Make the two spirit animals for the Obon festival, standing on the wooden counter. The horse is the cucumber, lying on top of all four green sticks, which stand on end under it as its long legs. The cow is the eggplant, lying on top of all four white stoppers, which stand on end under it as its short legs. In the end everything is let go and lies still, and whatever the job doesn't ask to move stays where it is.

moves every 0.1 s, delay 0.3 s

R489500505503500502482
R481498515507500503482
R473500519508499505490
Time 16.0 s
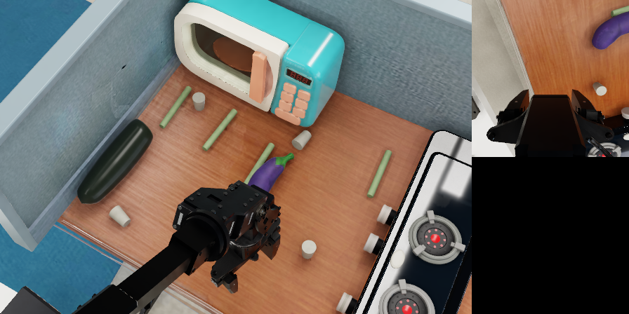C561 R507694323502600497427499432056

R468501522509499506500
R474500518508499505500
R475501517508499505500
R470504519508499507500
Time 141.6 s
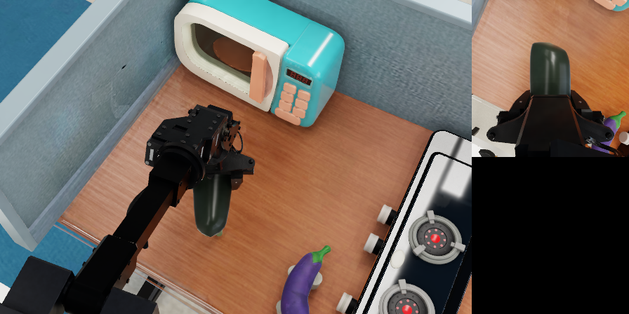C561 R497688350500599516400500503047

R499504499
hold
hold
hold
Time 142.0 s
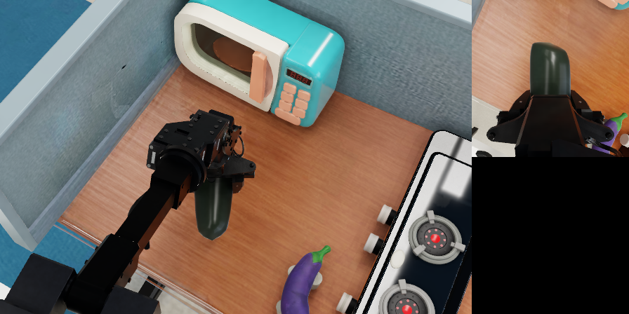C561 R498689349500599516400500502047

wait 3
R500502500
R499502500500501501500
R500503499
R500503499
R500503499
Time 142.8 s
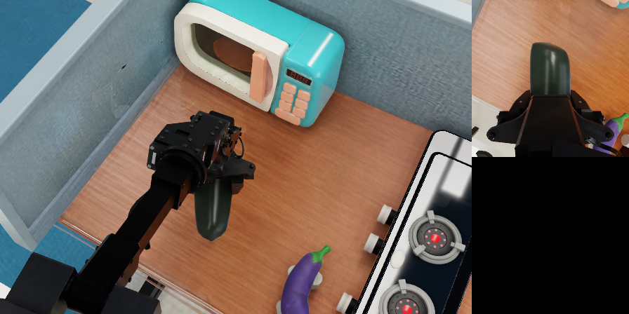C561 R497690349499599516400499503047

R499503500
R500502500
R500502500
hold
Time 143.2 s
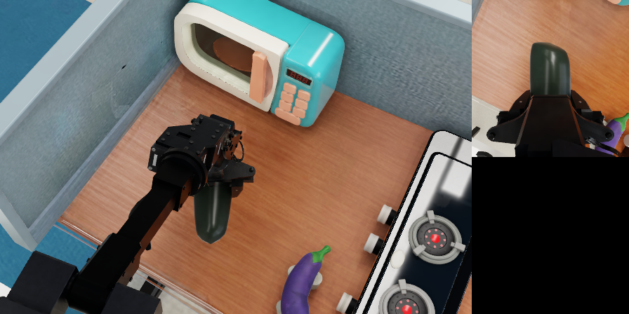C561 R497691349499599516400498503047

hold
hold
hold
hold
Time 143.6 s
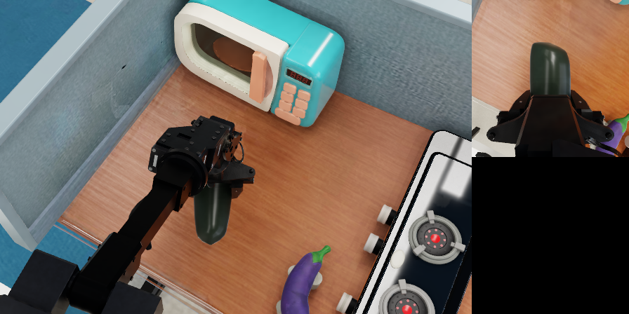C561 R497692349499599516400498503047

hold
R500501500
R500501500
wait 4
R500501500
R500502500
hold
hold
hold
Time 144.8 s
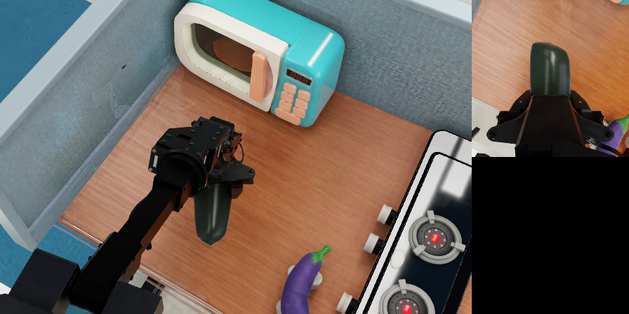C561 R497692349499599516400498503047

hold
R500501499500500500514
R500501499500500500510
R500500500500500500506
hold
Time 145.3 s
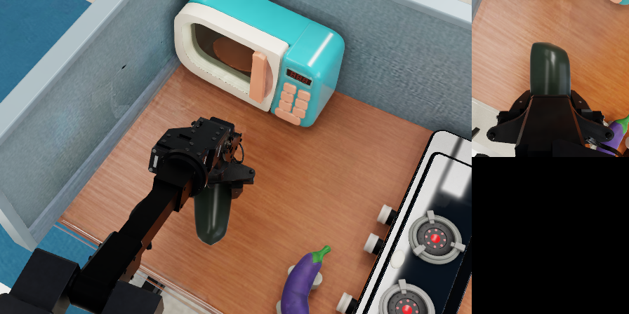C561 R497692349499599516400498503048

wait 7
R499491501
R499482503501500499500
R500479502
R499477501
R503476501
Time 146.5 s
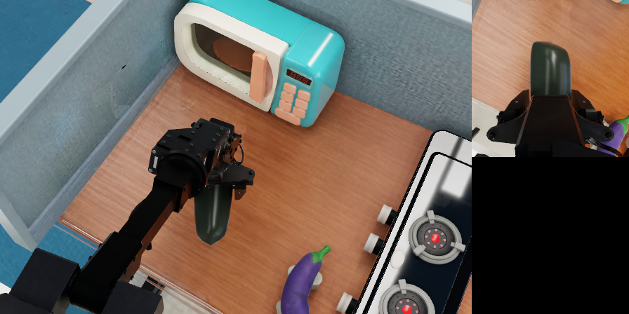C561 R497692349499599516400498503055

R507476501
R512477502
R515478503500500501500
R514480503
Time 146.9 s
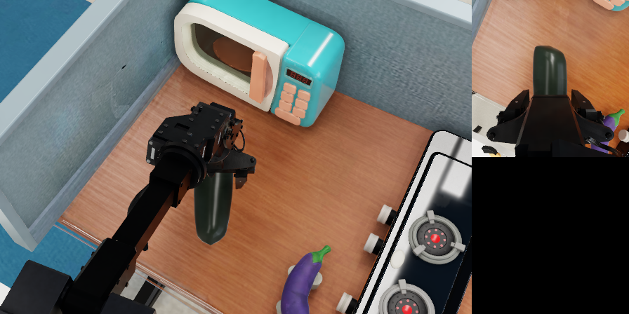C561 R498684349499599516400498503055

R512482503
R506490501
R502497500
hold
